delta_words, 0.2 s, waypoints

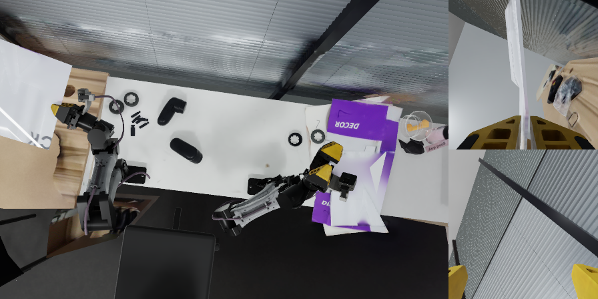R 352 851 58, 14 -86 48, 54 47 69, 79. L -471 1114 238, -89 -21 42, -2 91 41, 5. Camera 1390, 8 99 9, 100 -8 0

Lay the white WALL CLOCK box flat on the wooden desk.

R tipaway 0 open 1 L left 9 down 39 away 11 tipnear 6 ccw 2 tipright 3 close 5
